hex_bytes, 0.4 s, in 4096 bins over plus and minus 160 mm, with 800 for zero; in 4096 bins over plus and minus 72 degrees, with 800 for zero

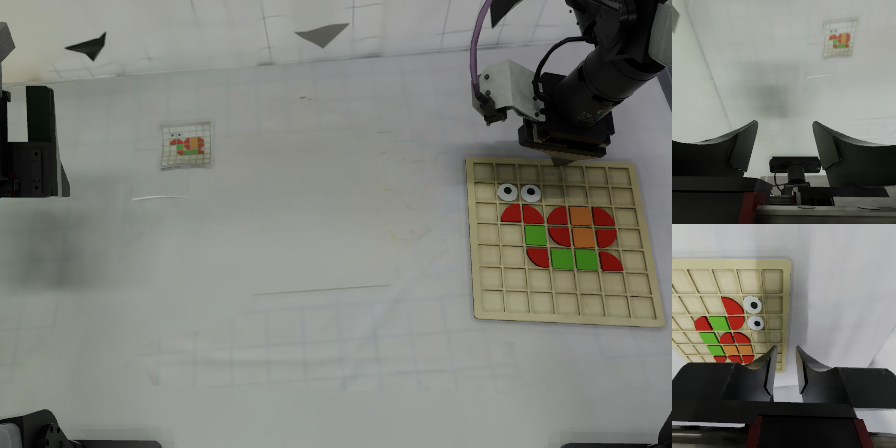R 261 640 369, -24 97 5, 4 -4 100, 29. L -337 534 272, 1 91 42, 100 0 -2, 87. Camera 682, -2 92 39, 100 2 0

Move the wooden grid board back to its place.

7ED7DF82A80B7FB809ABE800800800800800800000
